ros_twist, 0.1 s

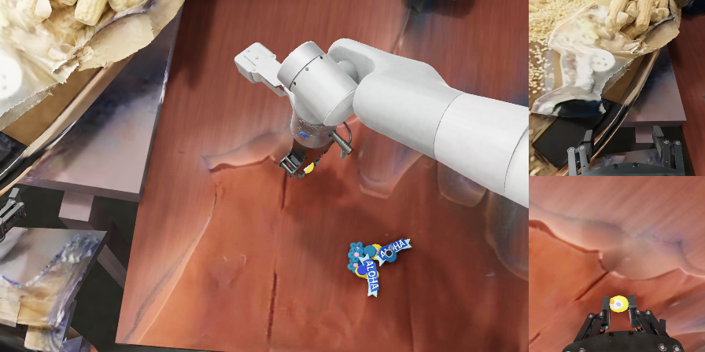R 482 -96 43, -1 2 -100, 50 -86 -2, 21. L 464 314 201, 78 -23 -57, -29 -96 -1, 70. Camera 119 36 1151, 30 -6 -95, -19 -98 0

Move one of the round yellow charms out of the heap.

right_twist: {linear: {x: 0.047, y: 0.004, z: -0.113}, angular: {x: -0.02, y: -0.01, z: -0.04}}
right_gripper: {position: 0.015}
left_twist: {linear: {x: 0.000, y: 0.000, z: 0.000}, angular: {x: 0.00, y: 0.00, z: 0.00}}
left_gripper: {position: 0.070}
